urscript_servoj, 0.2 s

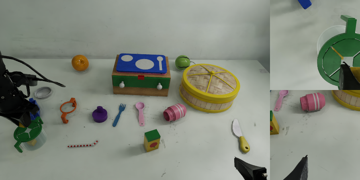R joints 27 24 -15 -19 32 24, 185 -251 169, 80 20 -57, 23 -97 -1, 100. L joints 8 101 -73 -2 65 22, 335 339 101, 0 -1 -100, -23 -97 1, 18. Camera 12 19 520, 74 -1 -67, -1 -100 1
servoj([0.4643, 0.4216, -0.2535, -0.3403, 0.5637, 0.4242]) # right
rq_move(0) # right
servoj([0.1469, 1.7631, -1.2700, -0.0275, 1.1387, 0.3829]) # left
rq_move(209) # left

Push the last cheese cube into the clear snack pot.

servoj([0.1414, 1.7624, -1.2338, -0.0121, 1.1059, 0.3635]) # left
rq_move(216) # left
